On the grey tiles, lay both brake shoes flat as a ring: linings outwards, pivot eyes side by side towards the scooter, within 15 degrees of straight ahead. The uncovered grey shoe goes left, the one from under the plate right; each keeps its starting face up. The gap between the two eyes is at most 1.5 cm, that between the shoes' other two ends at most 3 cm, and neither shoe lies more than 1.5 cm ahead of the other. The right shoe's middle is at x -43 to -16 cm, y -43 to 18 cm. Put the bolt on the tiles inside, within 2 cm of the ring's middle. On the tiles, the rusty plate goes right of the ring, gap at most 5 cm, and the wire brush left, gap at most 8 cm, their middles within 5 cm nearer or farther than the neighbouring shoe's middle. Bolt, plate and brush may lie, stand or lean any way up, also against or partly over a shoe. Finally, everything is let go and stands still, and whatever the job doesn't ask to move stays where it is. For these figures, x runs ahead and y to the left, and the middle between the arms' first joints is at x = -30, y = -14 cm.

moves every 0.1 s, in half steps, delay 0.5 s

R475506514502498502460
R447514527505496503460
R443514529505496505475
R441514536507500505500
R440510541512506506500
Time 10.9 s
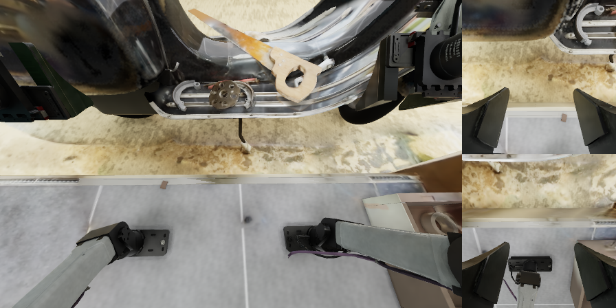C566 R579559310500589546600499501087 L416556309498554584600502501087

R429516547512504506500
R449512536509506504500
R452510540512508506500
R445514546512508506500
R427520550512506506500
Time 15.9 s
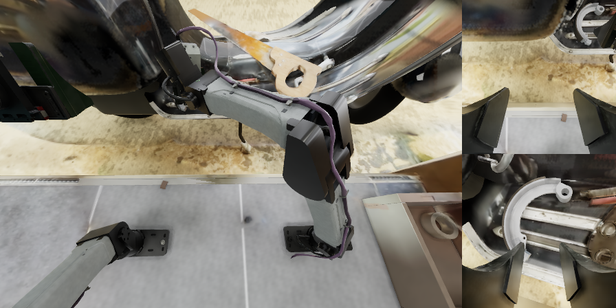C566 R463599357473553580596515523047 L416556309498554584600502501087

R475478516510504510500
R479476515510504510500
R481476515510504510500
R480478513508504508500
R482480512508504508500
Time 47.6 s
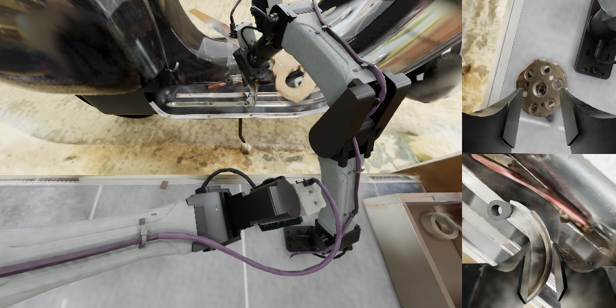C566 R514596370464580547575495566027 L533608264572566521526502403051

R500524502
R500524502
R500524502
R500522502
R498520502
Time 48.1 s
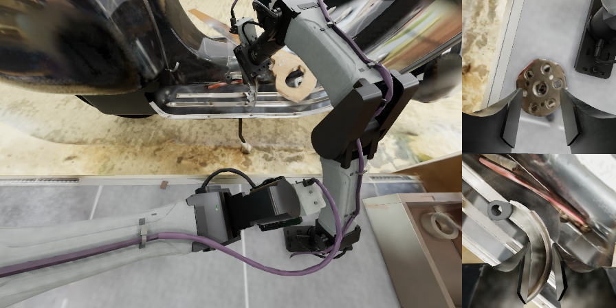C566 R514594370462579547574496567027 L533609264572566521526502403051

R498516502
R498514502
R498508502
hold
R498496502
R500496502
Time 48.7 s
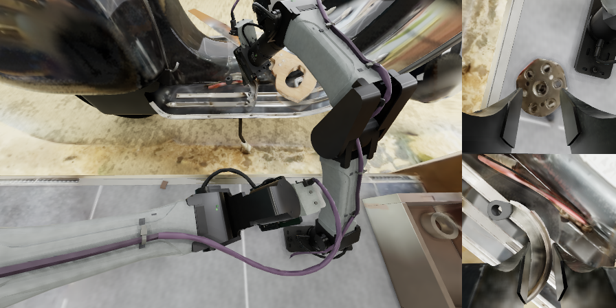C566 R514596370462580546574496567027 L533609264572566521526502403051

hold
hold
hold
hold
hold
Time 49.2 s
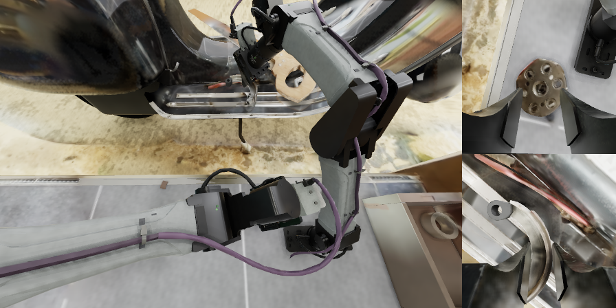C566 R514597370462581546574496567027 L533609264572566521526502403051

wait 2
R491490486500506498490 L481498523500502500474
R481482470501510496490 L458496542502504498474
R480480466501512494490 L453494546502506498484
R483472453501518494490 L448490549502510498500
R486446448505522495490 L453486546499516496500
R493434442507526494490 L446490549498518498500
R499426459510524498490 L454498531496516501500
R507432459508524498490 L454502525497518503500
R514446456505526497490 L448504524495520503500
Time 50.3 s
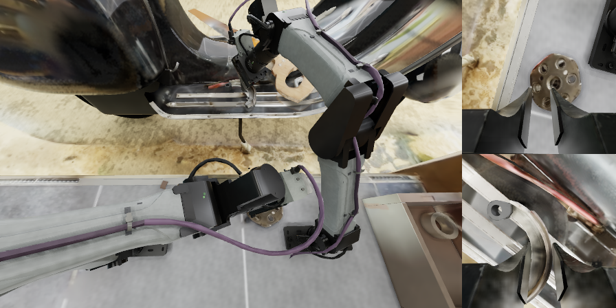C566 R512602368465583543575497566027 L527608271572565524529503404025

R520458444501528496490 L439500539493520504500
R512458452502524498490 L449502526495516503500
R512454452504524499490 L456496522494518501500
R519454448504526499490 L459486526496520499500
R527460438502528498490 L454478541495518497500
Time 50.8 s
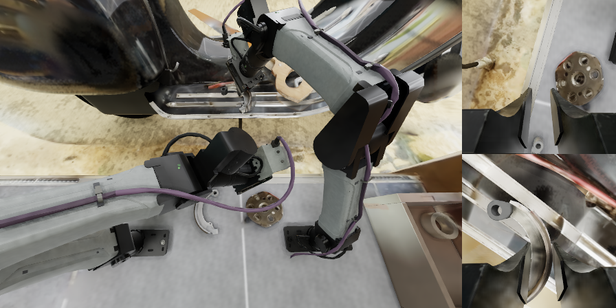C566 R510599360471585544580496560027 L519603284575562523527504404025

R520456454503524497490 L466476532497516495500
R520458452506524499490 L472478531497516495500
R524462443504526499490 L468488532493516495500
R531468429502528498490 L460486548493514495500
R523462448506524499490 L469496536491512498500
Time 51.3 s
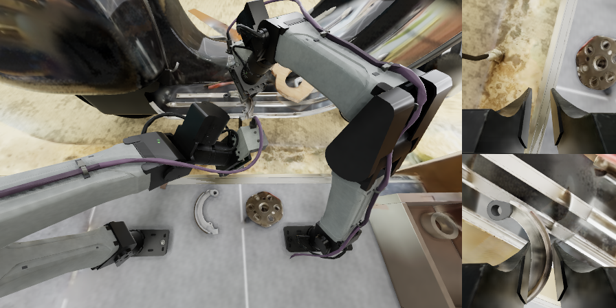C566 R512600352478588542586498551027 L508603295574563521525503403025

R520462446508524500490 L477502532491514498500
R521470438508526500490 L477504536491514498500
R525476422506528499490 L471500554493512497500
R519472440508524500490 L476502540493510497500
R515474439513526501490 L485506540494510499500
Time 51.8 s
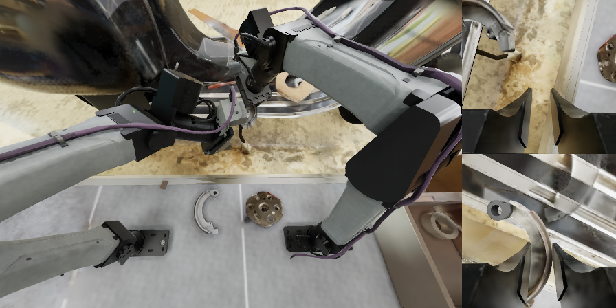C566 R516600343483590541591498541027 L500597308577560523526505403025

R511482432515528501490 L490508545494510499500
R511490415512528499490 L488508564496508501500
R510484436512524499490 L490512545494508499500
R505486443515524501490 L497514540496508501500
R503494440516524500490 L506516542497508503500
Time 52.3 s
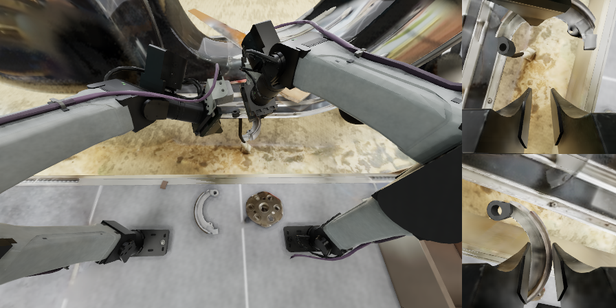C566 R519600332487590541595499531027 L494595321577559524526506404025

R500504420516524498490 L509516557499506504500
R502498436514520499490 L504518546497506503500
R502498444516522500490 L502522545497504507500
R500502447518522500490 L505524548500502508500
R499512433518522498490 L508526560502500510500
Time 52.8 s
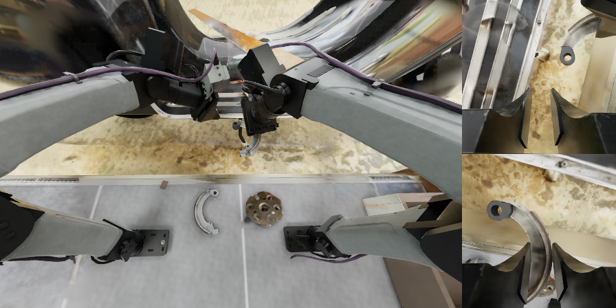C566 R519603318491589544597499523027 L492594333576559527526511404025

R500504445516518498490 L504528544500500508500
R501504451518518500490 L506530546500500510500
R503508450521520501490 L509530549502500510500
R502516438522520499490 L514528562505498511500
R503508450518516500490 L512532544502500510500
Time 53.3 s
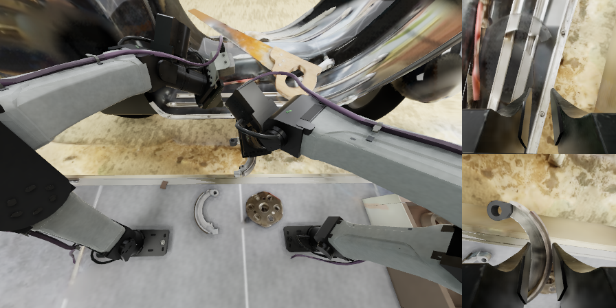C566 R515608304494588547598498518027 L494593345575559530525517405025

R504506456521518503490 L510534545502500510500
R504508454524518505490 L513534548503500512500
R505516441524518505490 L520532561507500511500
R506508455521514503490 L516536543502500510500
R509506467522516505490 L516542533500500510500
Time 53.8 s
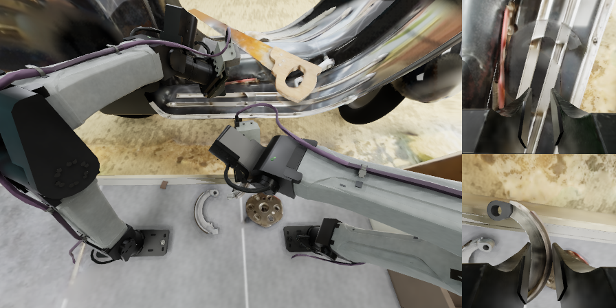C566 R511614289495587550599496517027 L496593358572559537527525407025

R511504475522516505490 L515542531500502510500
R512508473521516503490 L516538533500502508500
R515508474519512502490 L515540527498502509500
R517508486519514502490 L513544520496502509500
R524506499518512498490 L510542508494504508500
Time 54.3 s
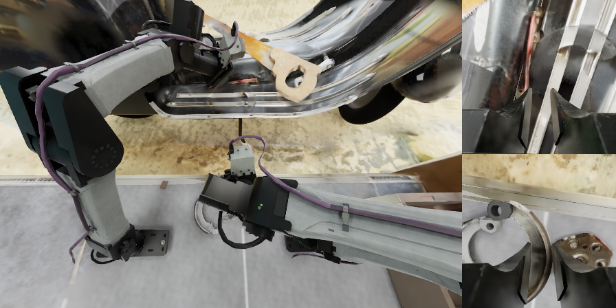C566 R507619276494584554599498516027 L498593369569558544529533410025

R525506502518512496490 L509544504494504508500
R523504503518510496490 L509544504493504506500
R522506499518508496490 L512544508495504505500
R524506499517506494490 L512544508495504505500
R525506500517506494490 L512544508495504507500
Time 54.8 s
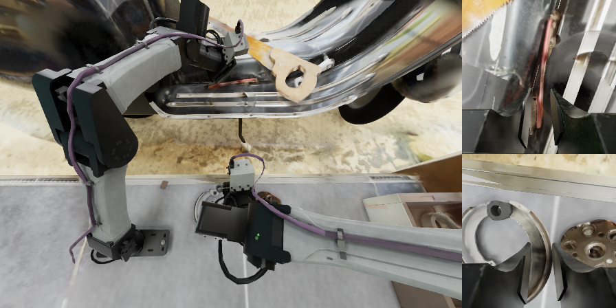C566 R505621269491582557599502513027 L499594376566557548530539413025

R523504501517506494490 L514540509495504507500
R524502507517508494490 L513538505495504505500
R527500510517508494490 L512540499493504506500
R528498516517506494490 L509544494491504504500
R528496516517506494490 L509544494491504504500
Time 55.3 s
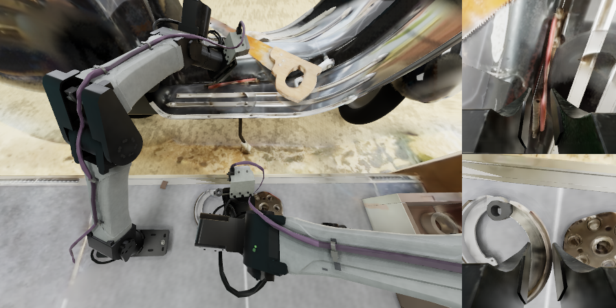C566 R504623266490581558599504512027 L500595378565558549530540413025

R528496516517506492490 L509542494491504504500
R528494516517504492490 L509542494491504504500
R526494515515504493490 L508538492493504504500
R524494513511504493490 L506524492495504503500
R517492511509502494490 L503508495
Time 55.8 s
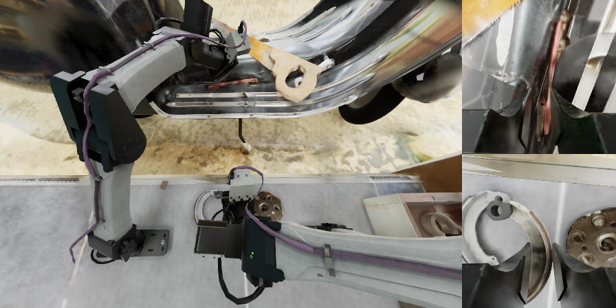C566 R504624264490580559599505511027 L500594380565557551530542414025

R513494505505500497490
R509496502
R506496499
R500494500
R498494500
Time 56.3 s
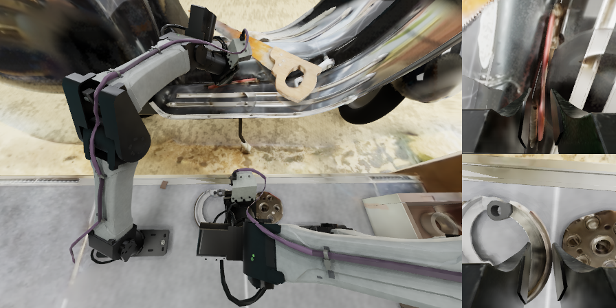C566 R505624266492577563600503509027 L501600379564560548528539412025

hold
hold
hold
hold
R500512502500502498490 L505510505
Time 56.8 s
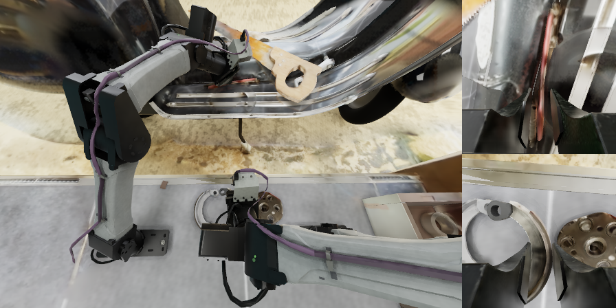C566 R507624266493576565600501509027 L501600379564561547528539412025

R502522502 L509520510
R503530503 L511526512
R503532503 L510522510
R495530503 L508512508
R488528503 L510504510505500497500
R486530503 L511500512507500496500
R488532503 L511504512507500496500
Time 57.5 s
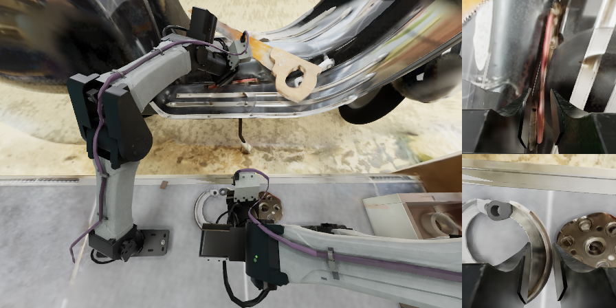C566 R508624266494576565600500509027 L502602380564561547527539412025

R490530502 L511510512505500497500
R490528502 L510514510
R490522502 L510512508
R488518503 L508508506
R490516502 L508508506
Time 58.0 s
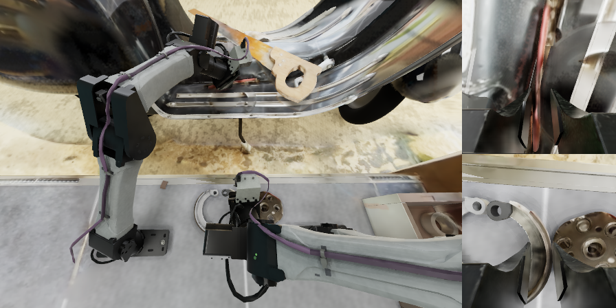C566 R509627266495576565600500509027 L502606380563562546527537411025

R492514502 L507508505
R492514502 L507508505
R492514502 L507510503
R494512501 L504510501
R496508501 L504510499
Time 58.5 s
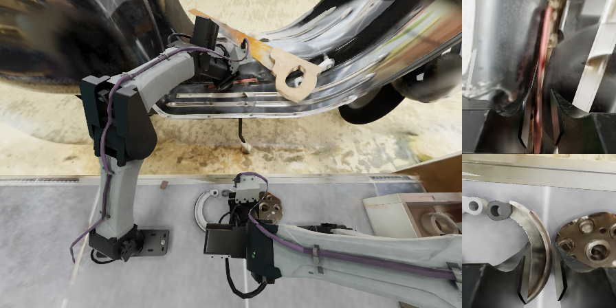C566 R509629266494576565600500509027 L502606381564562546527538412025

R498502502 L501510496
R500502502 L499510496
L499510494
L497510495
L497510495
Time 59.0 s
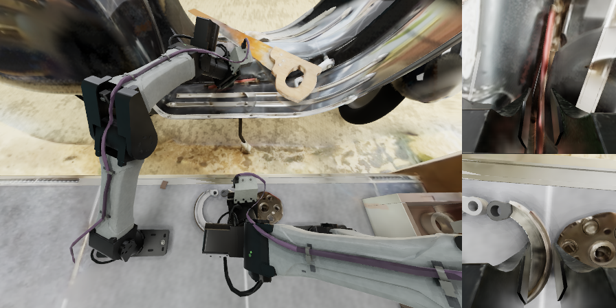C566 R508631266494576565600500509027 L503606382564560548528540413025

L497510495
L497510495
L497510495
R500504500 L497508495
R500506500 L497508495
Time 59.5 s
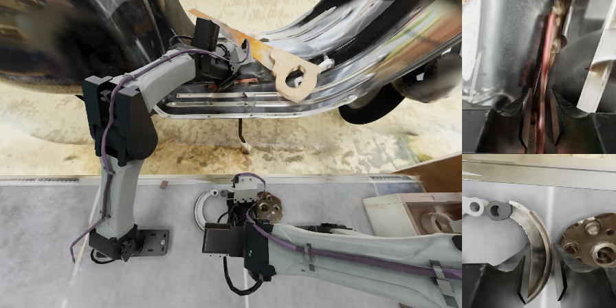C566 R508631266494576565600501509027 L504606382565559548527541413024

R500506500500502498518 L497508495496498501476
R500502498500502500518 L497508495496498501476
R498500498500500500516 L495506497498498502486
L495506497498498502486
L495506497497498503486
L495506497
L495506497
R500482500 L495490489
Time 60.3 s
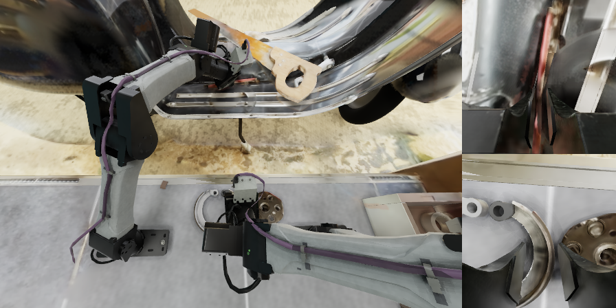C566 R508632266494576565600500508043 L504607382565559548527540413015

R500466500 L496476481
R500442498 L495460468
R500420498 L494444458
R498412498 L494436456
R504422499 L494430464
R512438499 L494426473
R514450499 L495422477
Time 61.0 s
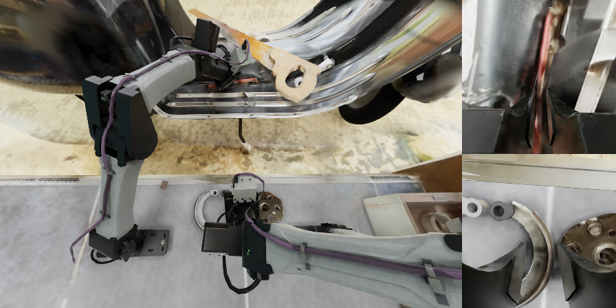C566 R508631266495576565600499508043 L504607382565559548527541413015

R510458498 L495420477505498495490
R506460499 L496420481507498494490
R504460499 L495416487509498494490
R502458500 L498414492511498493490
R500456500 L499410494511498493490
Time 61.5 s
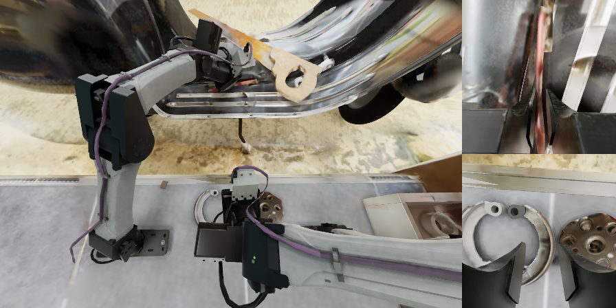C566 R506620267494576565600500508043 L504607377563563545526538411013

R500458500 L499408494513500493490
R502462500 L499406494513500493490
R502468500 L499406496515500493490
R502474500 L500408498515500493490
R500476500 L498408500517500492490
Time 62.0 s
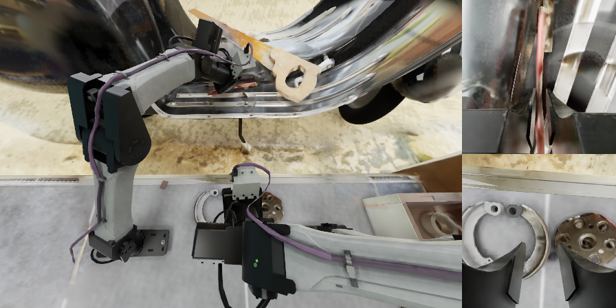C566 R507616266496576565600498508043 L503607374562565544526535410013

R498476498 L500408502517500492490
R498478498 L500408502517500492490
R498486500 L501412504517500492490
R502496500 L501428506515500493490
L502452508509500496490
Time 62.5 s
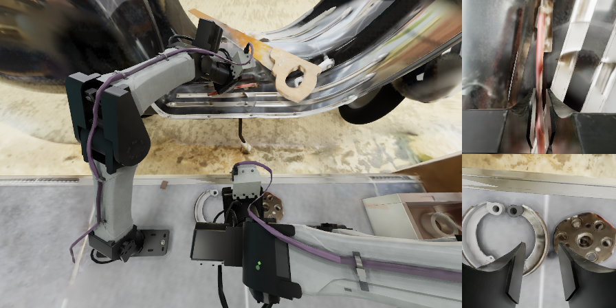C566 R508614266496576565600498508043 L503607373562566543527534410013

L502480508
L502496508
L501504506
L501506504
L501508504
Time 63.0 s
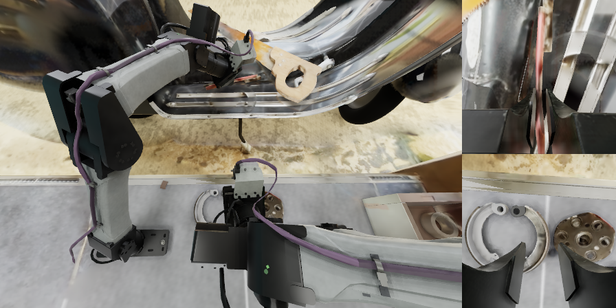C566 R507611266495576565600500508043 L503596372564562546527538412013

L500512502
L500514502
L500514502
L500514502
L500514502
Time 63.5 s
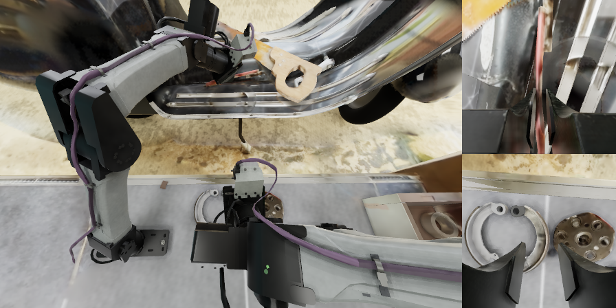C566 R507611266495576565600500508043 L503593373564560548528540413013

L500514502
L500514500
L500514500
L498508500
L500506500
hold
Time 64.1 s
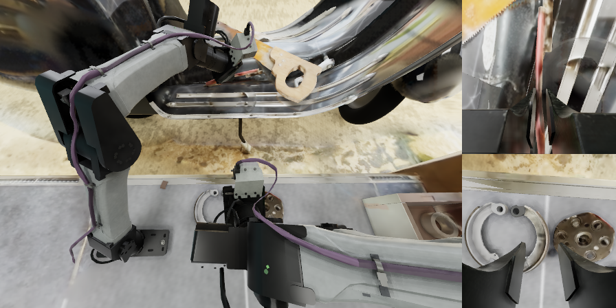C566 R507611266495576565600500508043 L503593373564560548528540413013

hold
hold
hold
R500494525500502500540 L482500473492492500490
R500486551500504498540 L466498448484484500490
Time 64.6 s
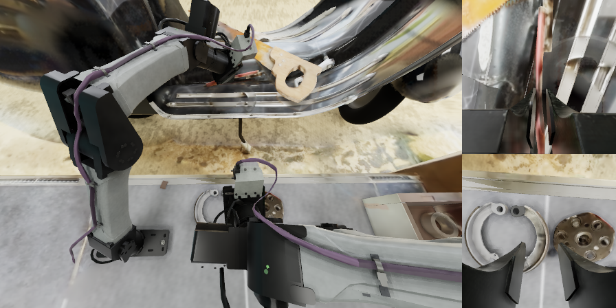C566 R507611266495576565600500508043 L503594373564560547528539412013

R500484551500504500527 L463496447484484500490
R490478556498500502505 L457462440489480496490
R485474559497494503500 L455436437494478493490
R484470571497496505500 L446434424490474494490
R481476552495494505500 L459438448496478493490
R478480546493490506500 L457452446494476493490
